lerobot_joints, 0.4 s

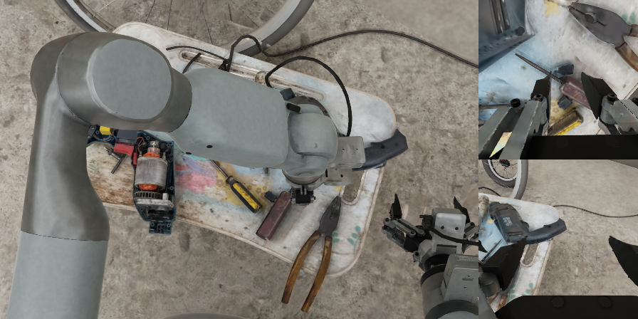R joints -80 37 17 138 62 -32 40, 421 -205 178, 81 14 -57, 17 -99 0, 92. L joints -46 -84 109 -92 -106 39 1, 417 -11 44, 2 -6 -100, -96 -27 0, 33. Camera 115 31 1223, 27 7 -96, 24 -97 0
{"right_j1.pos": -79.9, "right_j2.pos": 36.7, "right_j3.pos": 17.4, "right_j4.pos": 138.2, "right_j5.pos": 61.6, "right_j6.pos": -32.2, "right_j7.pos": 40.3, "right_grip.pos": 100, "left_j1.pos": -46.2, "left_j2.pos": -84.3, "left_j3.pos": 109.4, "left_j4.pos": -92.0, "left_j5.pos": -106.0, "left_j6.pos": 38.6, "left_j7.pos": 1.5, "left_grip.pos": 36}

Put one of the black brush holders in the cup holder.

{"right_j1.pos": -79.9, "right_j2.pos": 36.7, "right_j3.pos": 17.4, "right_j4.pos": 138.2, "right_j5.pos": 61.6, "right_j6.pos": -32.2, "right_j7.pos": 40.3, "right_grip.pos": 100, "left_j1.pos": -46.1, "left_j2.pos": -86.6, "left_j3.pos": 110.8, "left_j4.pos": -90.2, "left_j5.pos": -99.4, "left_j6.pos": 38.0, "left_j7.pos": 7.5, "left_grip.pos": 43}
